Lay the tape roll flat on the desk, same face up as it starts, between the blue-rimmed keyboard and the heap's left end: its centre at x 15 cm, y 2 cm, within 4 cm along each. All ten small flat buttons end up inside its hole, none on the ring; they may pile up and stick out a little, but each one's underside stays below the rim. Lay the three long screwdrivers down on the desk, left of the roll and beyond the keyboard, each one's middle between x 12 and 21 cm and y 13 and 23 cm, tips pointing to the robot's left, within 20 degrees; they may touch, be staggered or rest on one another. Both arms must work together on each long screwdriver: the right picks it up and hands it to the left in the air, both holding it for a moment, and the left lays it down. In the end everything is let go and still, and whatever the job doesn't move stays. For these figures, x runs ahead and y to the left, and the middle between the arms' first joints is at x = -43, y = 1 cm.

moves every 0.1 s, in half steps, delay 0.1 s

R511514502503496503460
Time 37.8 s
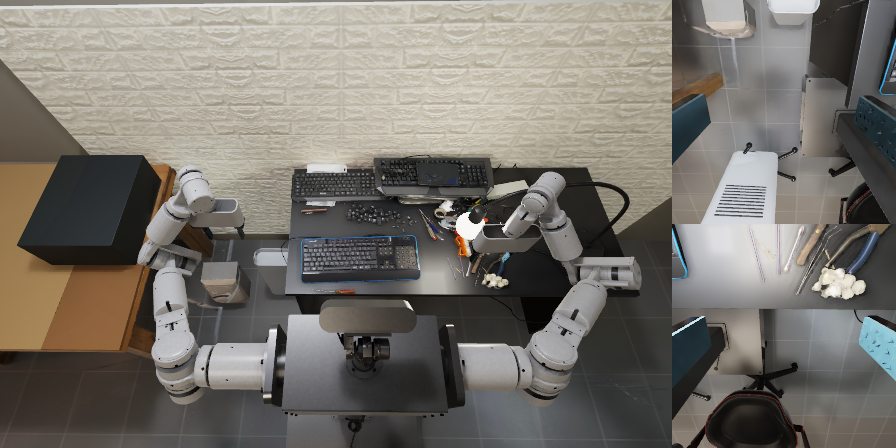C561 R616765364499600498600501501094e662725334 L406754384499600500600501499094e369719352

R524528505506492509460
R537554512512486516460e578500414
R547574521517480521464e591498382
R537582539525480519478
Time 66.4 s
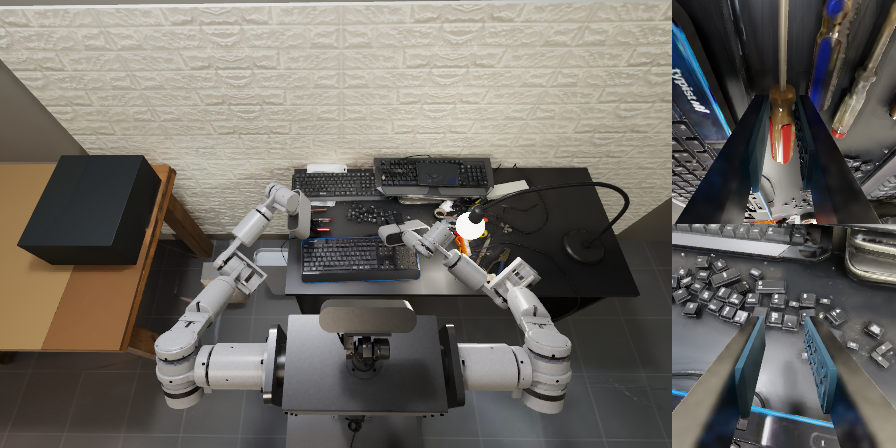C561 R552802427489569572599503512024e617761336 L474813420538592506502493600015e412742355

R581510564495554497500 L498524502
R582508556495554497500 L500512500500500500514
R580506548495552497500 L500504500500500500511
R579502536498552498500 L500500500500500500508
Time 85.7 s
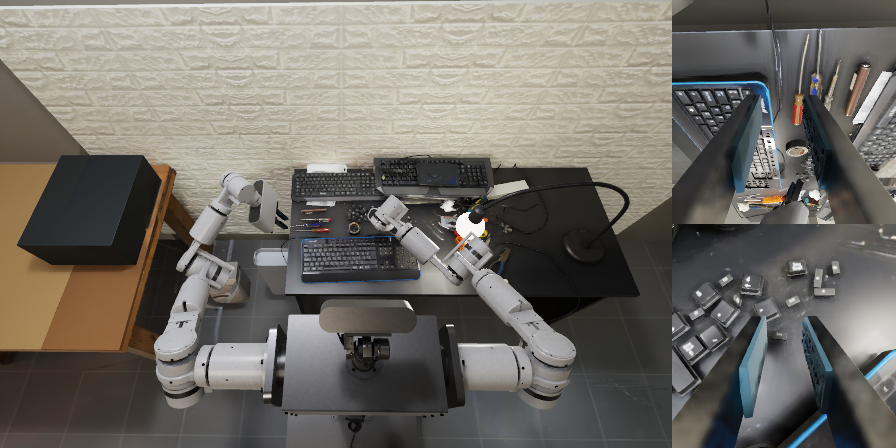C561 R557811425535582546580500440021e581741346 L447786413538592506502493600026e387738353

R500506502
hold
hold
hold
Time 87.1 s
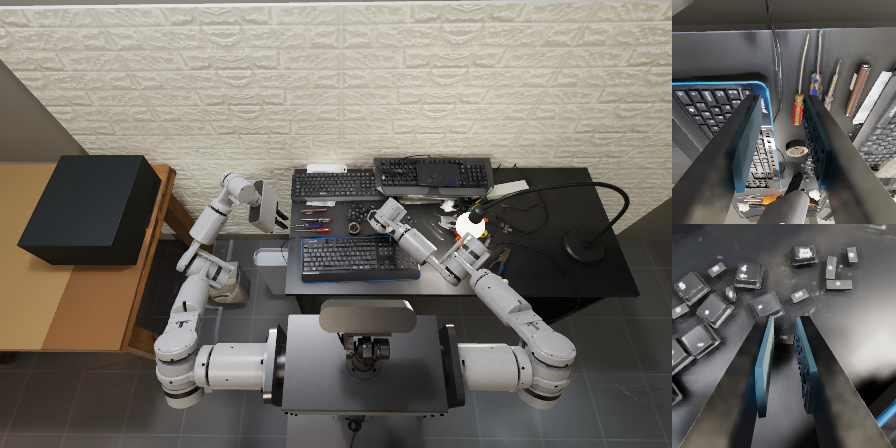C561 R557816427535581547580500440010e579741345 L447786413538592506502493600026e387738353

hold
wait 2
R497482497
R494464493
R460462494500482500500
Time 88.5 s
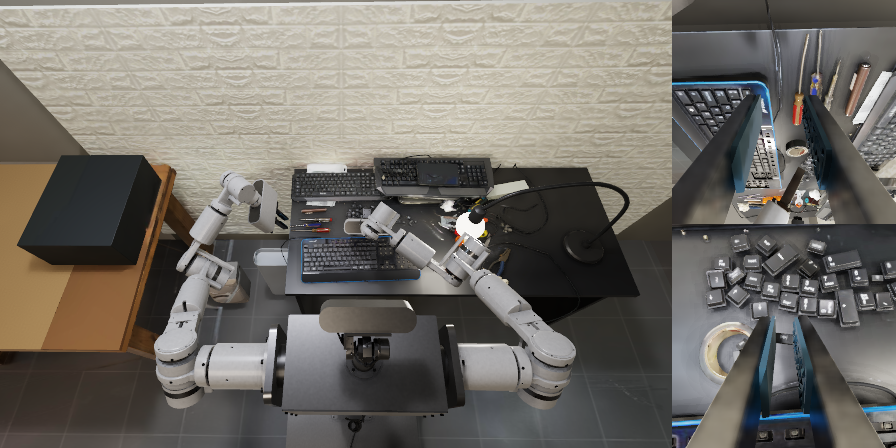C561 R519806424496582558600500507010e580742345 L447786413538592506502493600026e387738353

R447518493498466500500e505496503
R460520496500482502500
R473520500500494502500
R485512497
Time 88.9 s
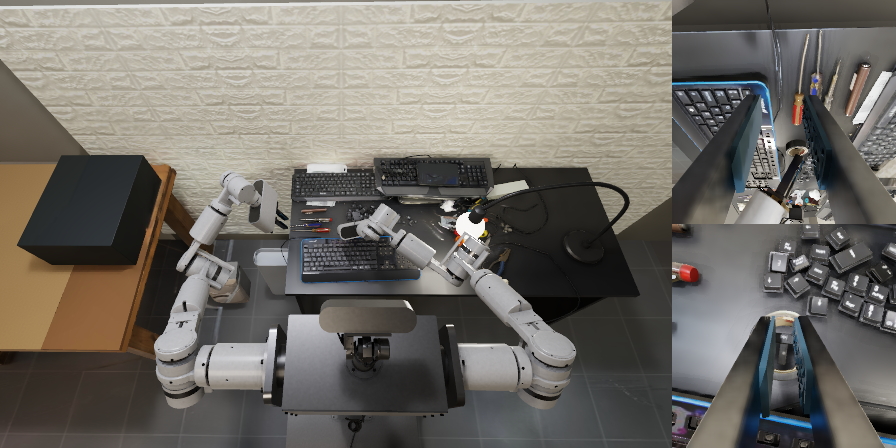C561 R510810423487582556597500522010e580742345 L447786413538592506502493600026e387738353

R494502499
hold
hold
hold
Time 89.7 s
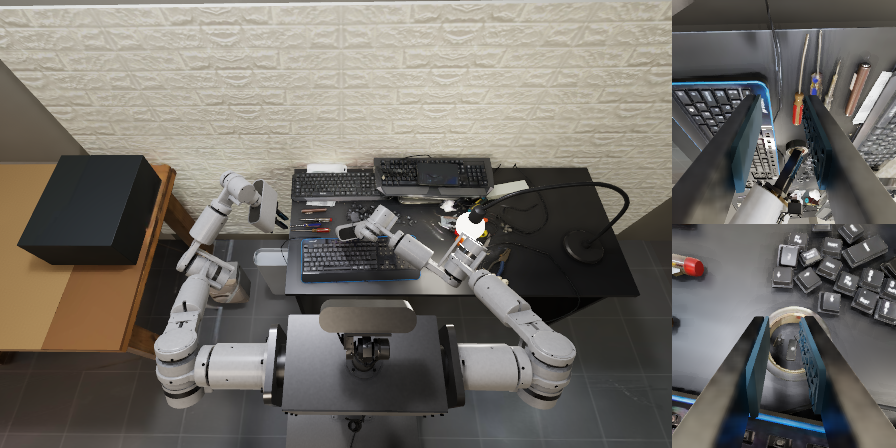C561 R510810423487582556597500523018e579742344 L447786413538592506502493600026e387738353

hold
hold
R519490504500510498500
R537480509502518498500
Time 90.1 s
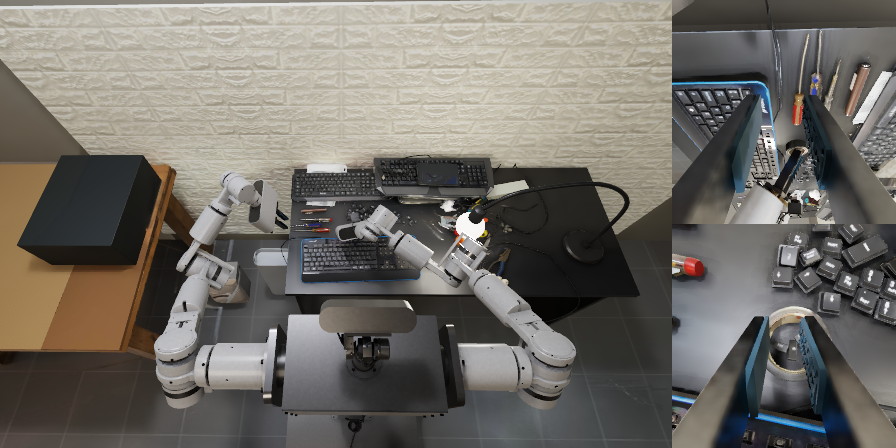C561 R511810423489582556598500520018e580742345 L447786413538592506502493600026e387738353

R573480515503534497500
R604484517502548498500
R621490519503552497500
R625492520504554499500
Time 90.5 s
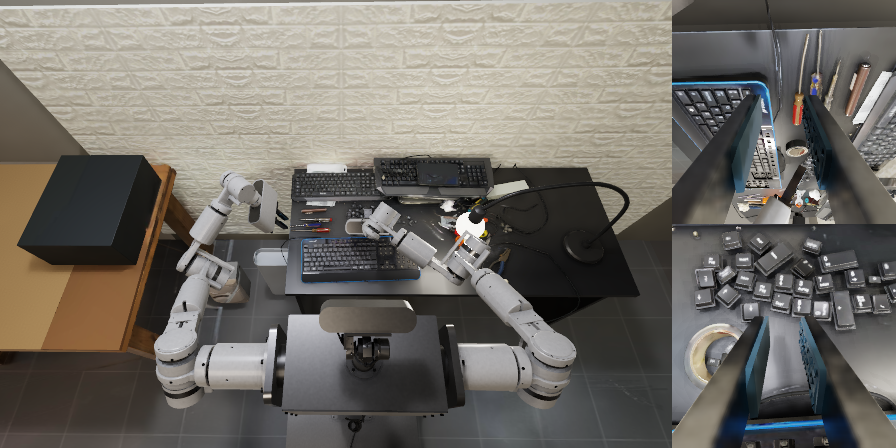C561 R530806427508581558599499488018e582741346 L447786413538592506502493600026e387738353

R629496518503556497500
R629496518503556497500
R627496518504556499500
R629496518504556499500
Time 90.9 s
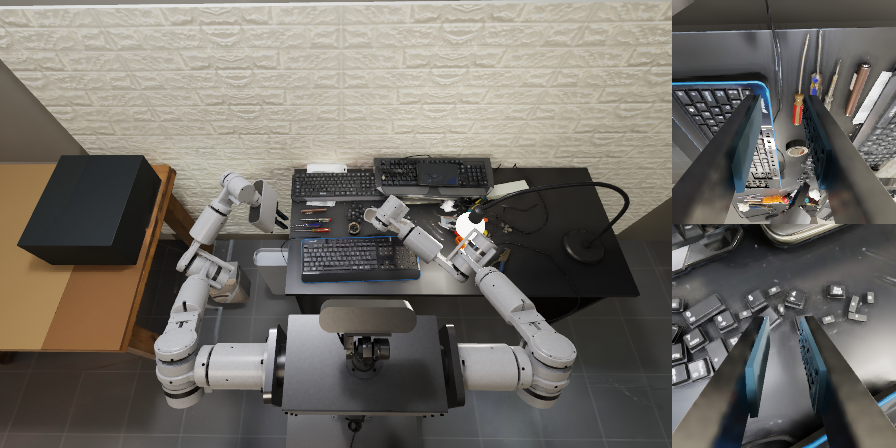C561 R557805430533579552585499448018e585739348 L447786413538592506502493600026e387738353

R611502513504548499500
R592510511504540499500
R550522504502524500500
R510532498500508500500
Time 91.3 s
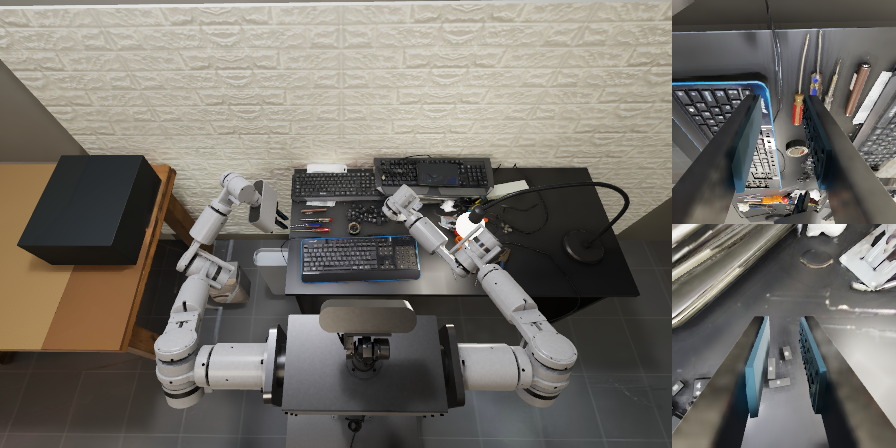C561 R577807433548577542566500425018e584736349 L447786413538592506502493600026e387738353

R493524497
R495516497
R500506498
hold
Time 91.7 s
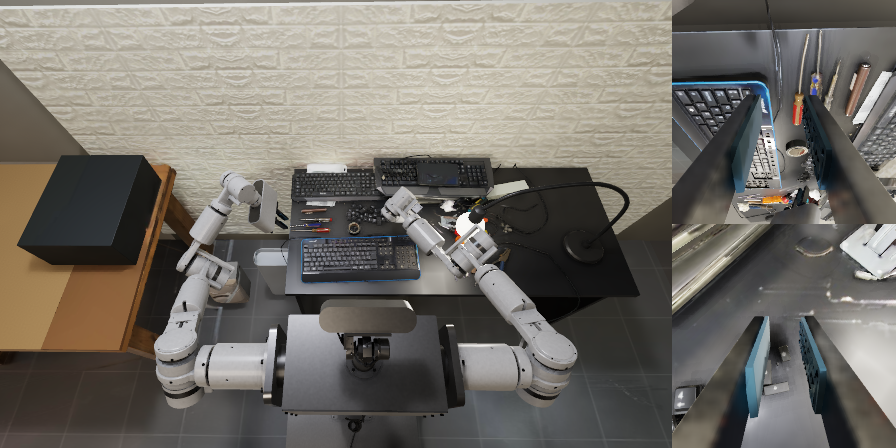C561 R576811432547578541566500425018e582736349 L447786413538592506502493600026e387738353

hold
hold
hold
R498510498
R500520498
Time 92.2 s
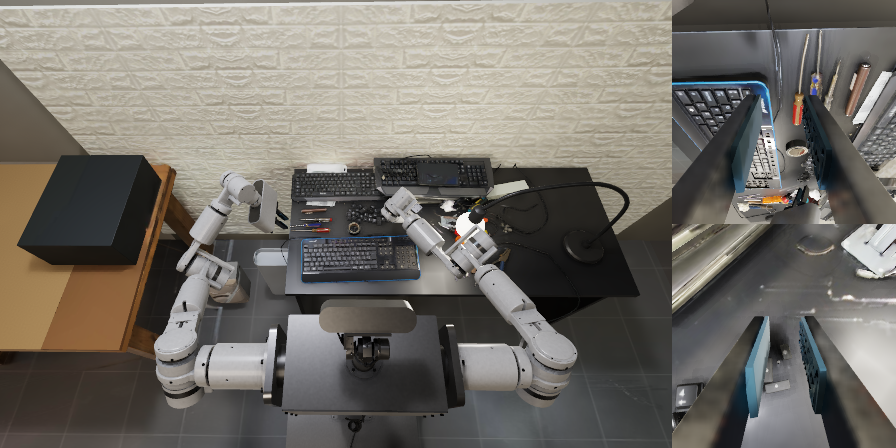C561 R577812432548578541566500425018e582736349 L447786413538592506502493600026e387738353

R498520498
R497516497
R497512497
R500510498
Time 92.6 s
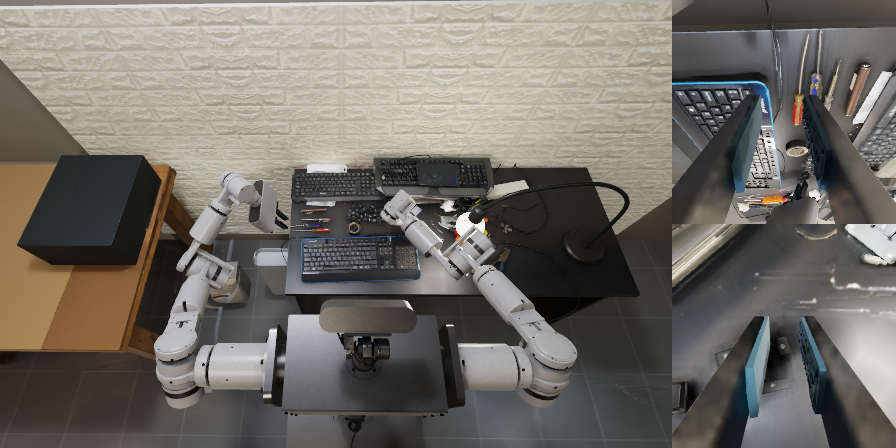C561 R576815431548578541566500425018e580736348 L447786413538592506502493600026e387738353

R498504500500500500488
R500500500500500500488
hold
hold
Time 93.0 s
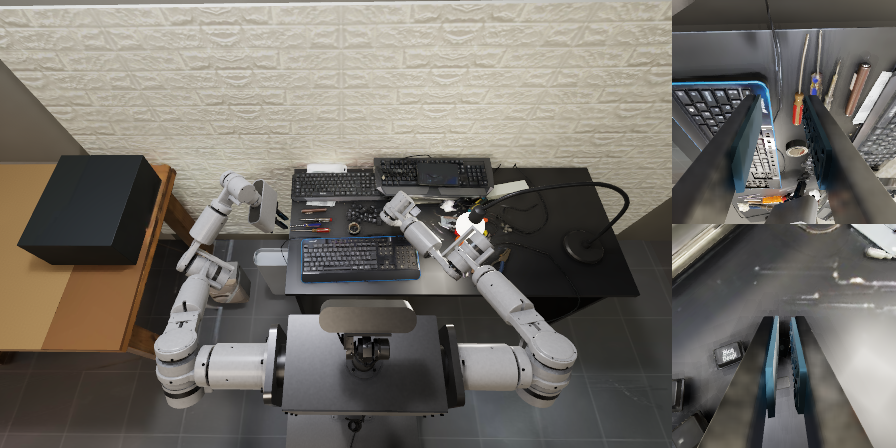C561 R576816431547578542566500425007e580736348 L447786413538592506502493600026e387738353

hold
hold
R498482500
R498464500
R462464502500480498500
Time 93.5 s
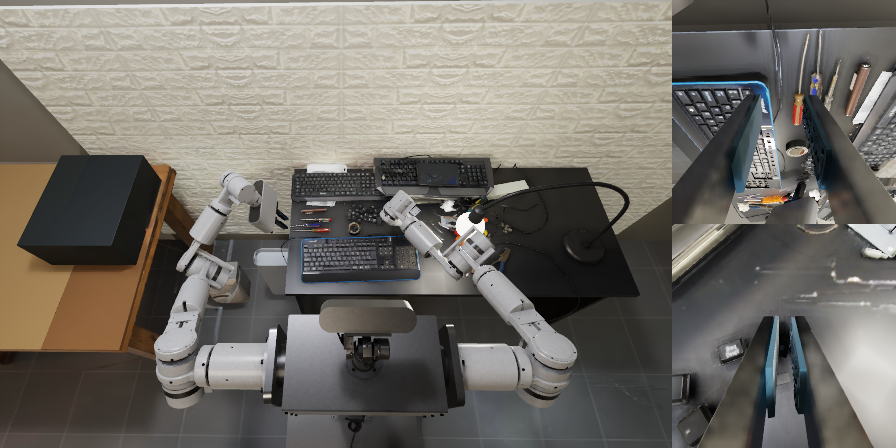C561 R575813431547578541566500425007e581737348 L447786413538592506502493600026e387738353

R425470504498462498500
R406480502498456498500
R396486502498450498500
R394492494498448500500
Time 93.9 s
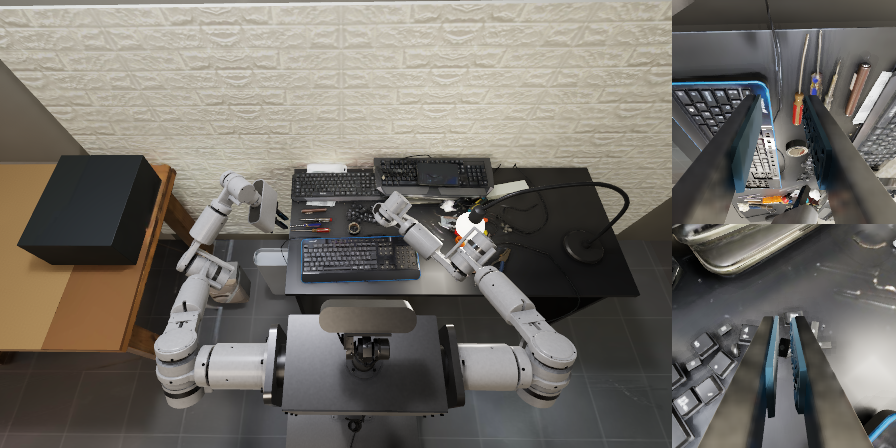C561 R557807432533578553587497450006e584739348 L447786413538592506502493600026e387738353

R399494487500450502500
R402498480500448502500
R403500476500448502500
R408502473500450502500
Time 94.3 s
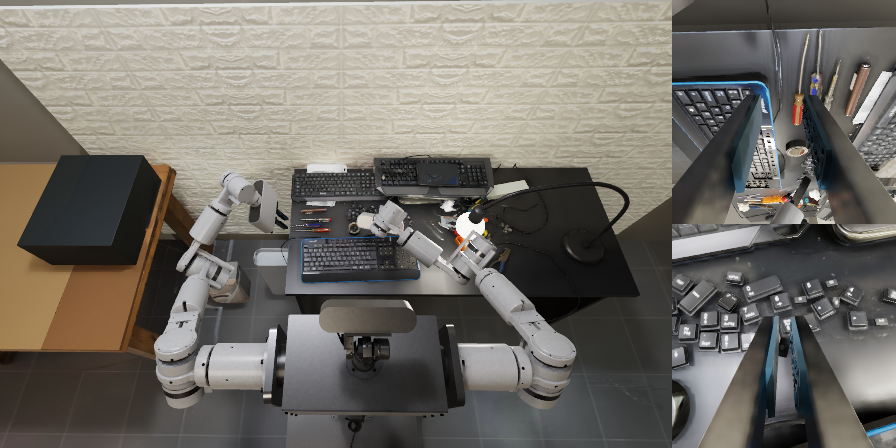C561 R534806429508578562599499488006e586743346 L447786413538592506502493600026e387738353

R408502471500448502500
R417506475500458502500
R428512479500468502506
R450518488500482502500
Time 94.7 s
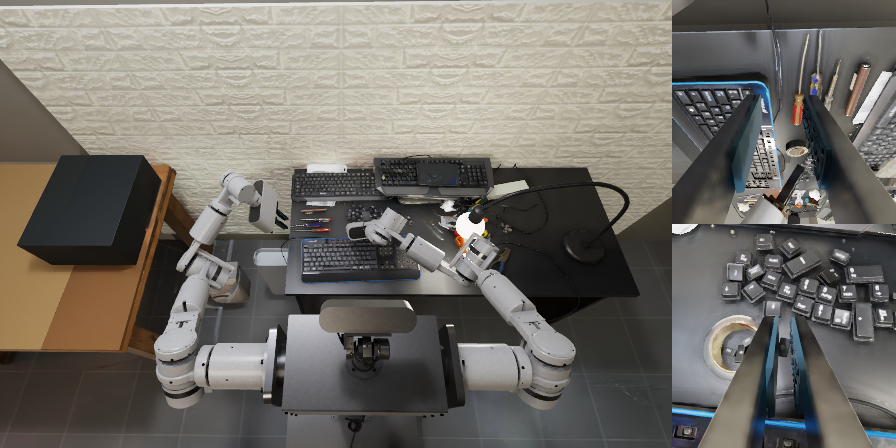C561 R517807424487578561598500520006e588745345 L447786413538592506502493600026e387738353

R469520496
R485512499
R496502499
hold
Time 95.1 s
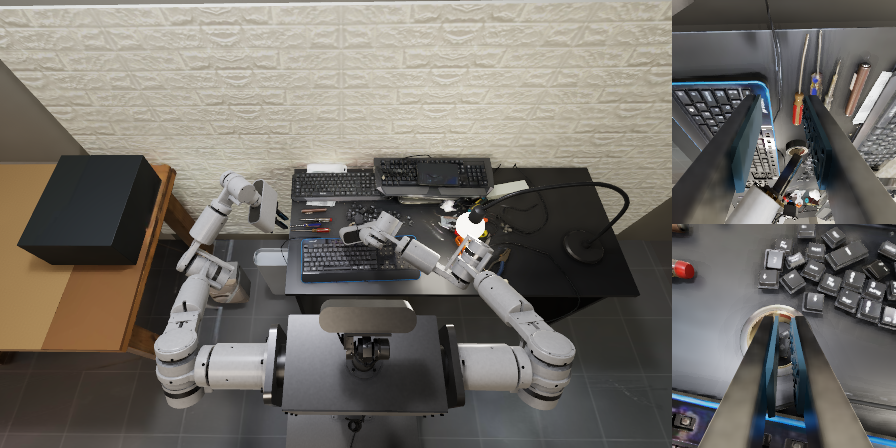C561 R513810423485578561597501523006e586746344 L447786413538592506502493600026e387738353

hold
R500500500500500500517
R500500500500500500517
R500500500500500500509
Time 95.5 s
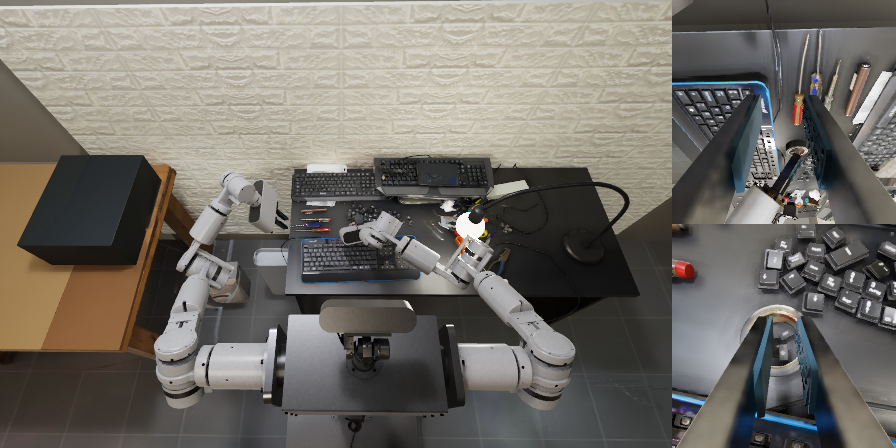C561 R513810423485578561597501523023e586746344 L447786413538592506502493600026e387738353

hold
hold
hold
R515492503502506500500
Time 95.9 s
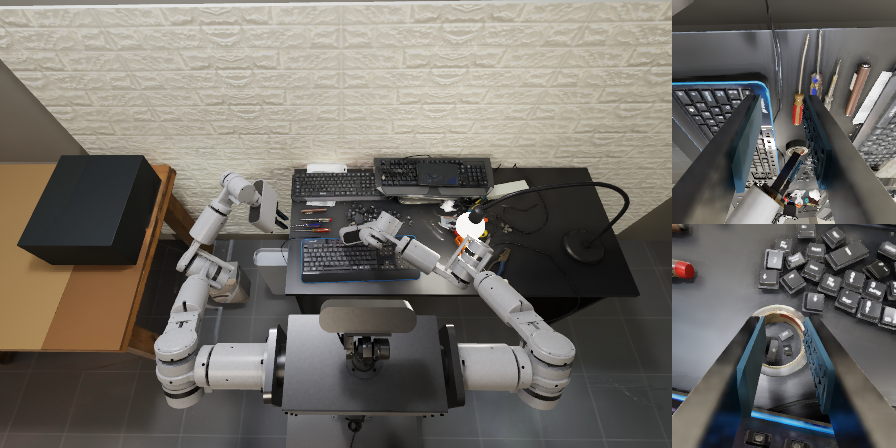C561 R513810423485578561597501523023e586746344 L447786413538592506502493600026e387738353

R529484504504512499500
R561484507506518501500
R588486512508524500500
R607492514508528498500
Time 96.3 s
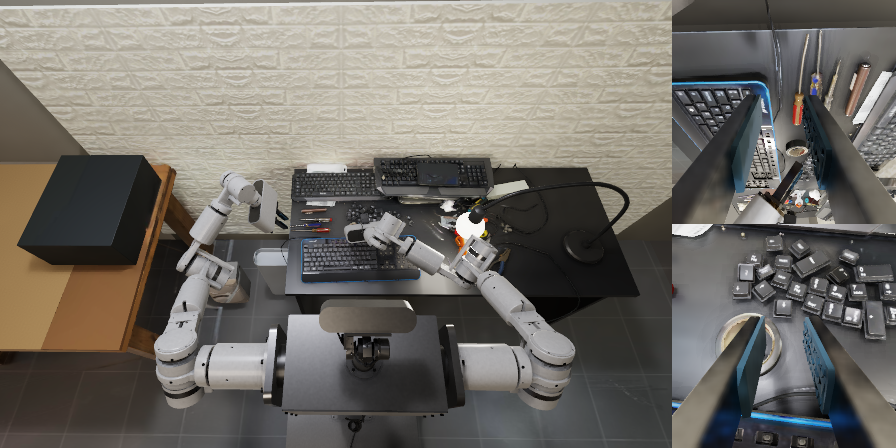C561 R524806424493575566600501510023e592748345 L447786413538592506502493600026e387738353

R609492513508528498500
R617494514508528498500
R617496512508526498500
R613498511508526498500
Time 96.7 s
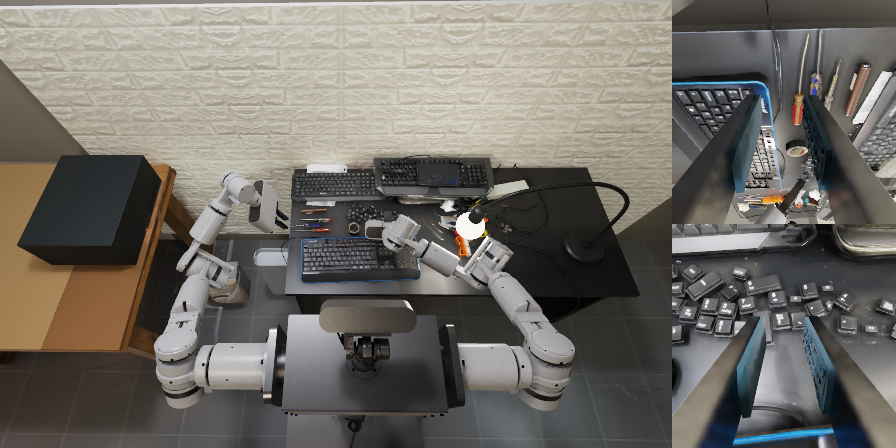C561 R548805427508571570599500489023e603750344 L447786413538592506502493600026e387738353

R611498513508526498500
R591506513506522499500
R574516513506518499500
R541524510504508499500
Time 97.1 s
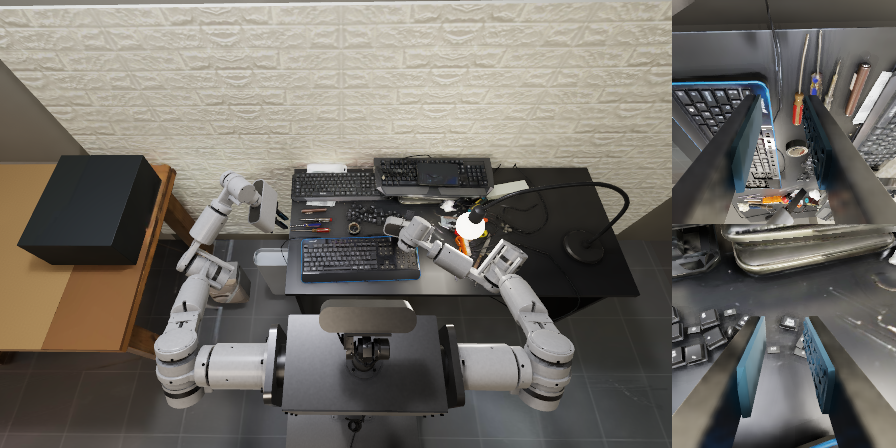C561 R568806429520567571596500472023e612752343 L447786413538592506502493600026e387738353

R512530508
R503524505
R500514502
R500506502
